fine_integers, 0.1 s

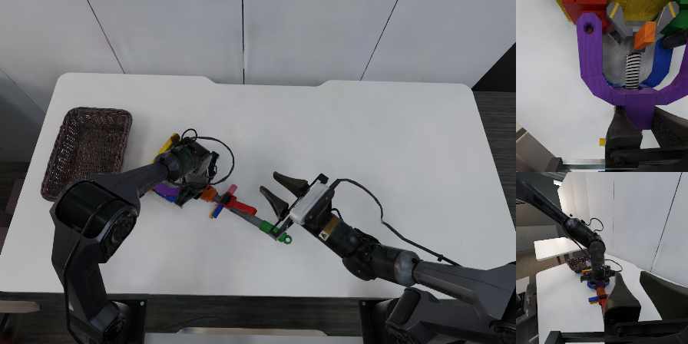R 247 -33 271, 67 74 -9, 74 -67 0, 35. L 324 148 62, 7 8 -99, 85 -53 2, 36. Camera -9 15 903, 41 -3 -91, -1 -100 3
24705,-3343,27102,-18142,-8044,-16567,3452,32386,14844,6195,-27088,-15091,-1550,3593

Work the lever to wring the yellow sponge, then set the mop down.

24709,-3338,27094,-18139,-8042,-16570,3516,32294,14865,5974,-27069,-15025,-1490,22
